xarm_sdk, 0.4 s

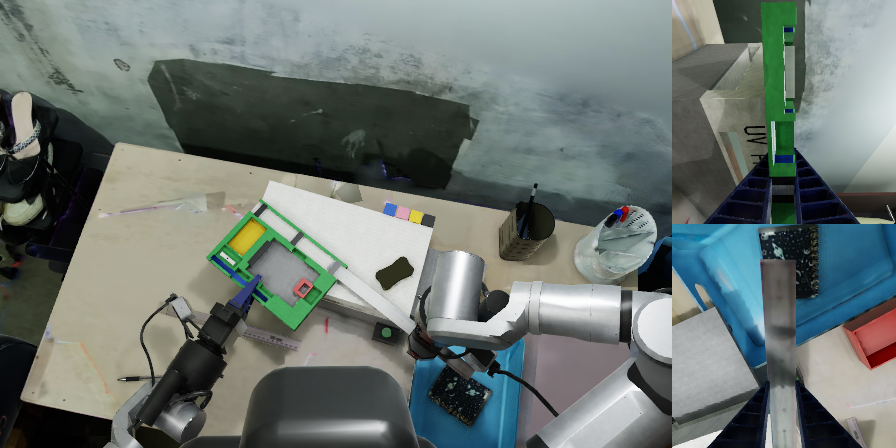R 262 -211 156, -4 -8 -100, -76 65 -2, 25. L 383 106 142, 87 -50 1, -1 0 100, 18. Camera 76 -23 1221, 36 -2 -93, -2 -100 2
right.set_servo_cartesian([262.2, -210.5, 156.5, -178.8, -5.3, -130.4])
right.set_gripper_position(208)
left.set_servo_cartesian([383.3, 105.8, 141.9, 89.6, 0.0, 60.0])
left.set_gripper_position(147)

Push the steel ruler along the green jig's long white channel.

right.set_servo_cartesian([272.5, -198.0, 157.5, -178.7, -5.2, -130.5])
right.set_gripper_position(169)
left.set_servo_cartesian([383.3, 105.9, 141.7, 89.6, -0.1, 60.0])
left.set_gripper_position(0)
